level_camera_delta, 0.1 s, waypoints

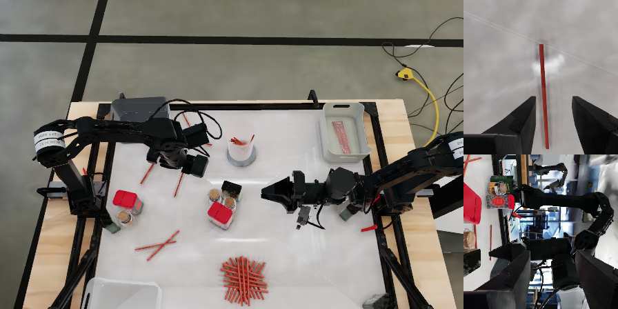R 84 855 288, -100 3 1, -3 -100 0, 33. L -164 992 416, 5 100 4, 95 -3 -31, 26. Camera 1049, -1 91 42, 100 1 0

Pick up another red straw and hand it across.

R500500500500500499501 L499500500499499501500
